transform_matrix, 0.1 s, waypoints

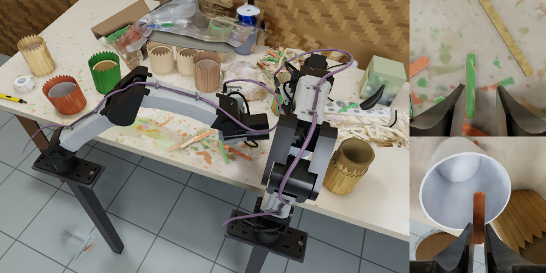R 256 -334 139, 31 0 -95, 62 -75 21, 8. L 284 -125 57, 80 19 -57, 29 -95 9, 26. Camera -362 -270 852, 58 21 -79, 34 -94 0
right matrix: 0.718 0.624 0.307 0.256 0.657 -0.754 -0.004 -0.334 0.229 0.205 -0.952 0.139; gripper: 0.008
left matrix: 0.530 0.288 0.797 0.284 0.233 -0.954 0.190 -0.125 0.815 0.085 -0.573 0.057; gripper: 0.026

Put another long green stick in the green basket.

right matrix: 0.710 0.617 0.340 0.260 0.657 -0.754 -0.004 -0.333 0.254 0.226 -0.940 0.145; gripper: 0.000
left matrix: 0.506 0.286 0.813 0.278 0.204 -0.956 0.209 -0.124 0.838 0.060 -0.543 0.054
